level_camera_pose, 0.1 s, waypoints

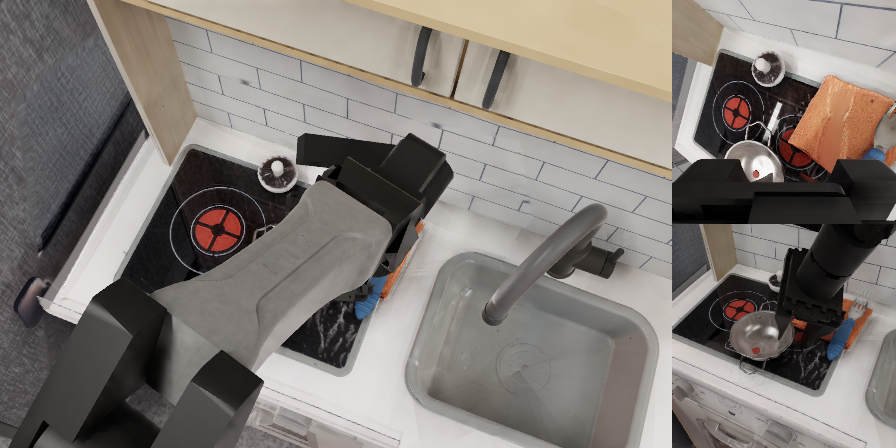R -32 732 238, -32 89 32, 95 32 5, 34. Camera 824, 0 92 40, 100 0 0
R492683310468589532595532505034

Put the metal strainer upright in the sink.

R492681309468589532595532505000
